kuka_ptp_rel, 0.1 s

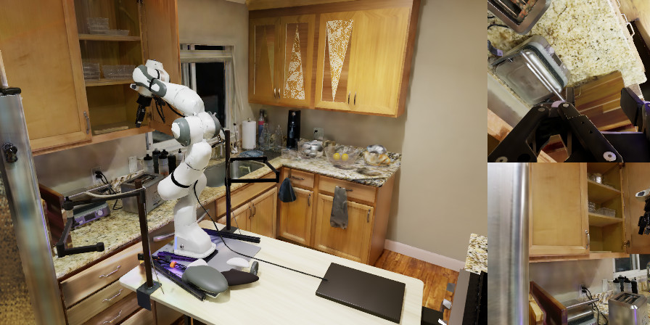R joints -18 -39 -4 -112 13 87 -69, 353 -83 607, 29 17 -94, -74 66 -11, 49. Camera -994 1187 959, 46 -83 -31, -88 -48 0

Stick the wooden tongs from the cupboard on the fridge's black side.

PTP_REL {A1 0.80, A2 4.17, A3 0.04, A4 2.95, A5 -0.98, A6 1.27, A7 -2.73}
GRIP(48.6)
